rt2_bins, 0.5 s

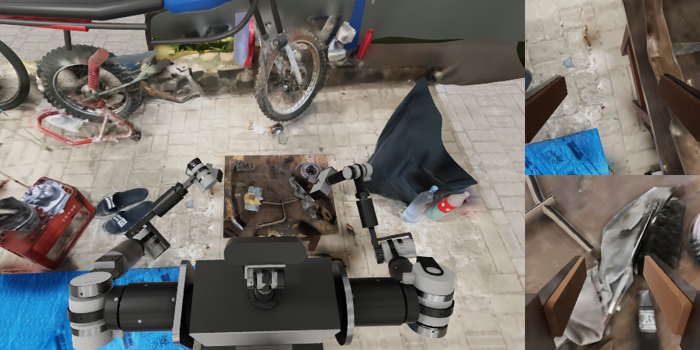R 592 -233 79, 24 42 -87, 87 -49 1, 41. L 639 225 116, 36 -8 -93, -21 -98 0, 70. Camera -172 16 1388, 55 -2 -84, -2 -100 1

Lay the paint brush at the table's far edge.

0 129 73 111 141 121 120 110 128 128 128 128 128 128 15
